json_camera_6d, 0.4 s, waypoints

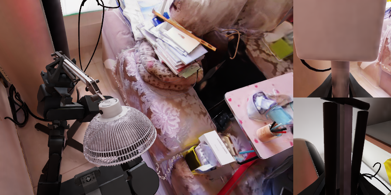R -259 -119 677, 56 -68 -47, 65 1 76, 39. L -449 72 1089, -2 -92 38, 96 9 26, 22. Camera 1596, 21 -46 -86
{"right": {"position": [-0.259, -0.119, 0.677], "rotation": [0.517, 0.731, -0.447, 0.646, 0.010, 0.764], "gripper": 0.039}, "left": {"position": [-0.449, 0.072, 1.089], "rotation": [0.271, -0.374, -0.887, 0.962, 0.086, 0.258], "gripper": 0.022}}

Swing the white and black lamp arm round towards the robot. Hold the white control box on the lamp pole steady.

{"right": {"position": [-0.262, -0.117, 0.675], "rotation": [0.522, 0.728, -0.445, 0.643, 0.007, 0.766], "gripper": 0.076}, "left": {"position": [-0.449, 0.071, 1.088], "rotation": [0.271, -0.374, -0.887, 0.962, 0.086, 0.258], "gripper": 0.061}}
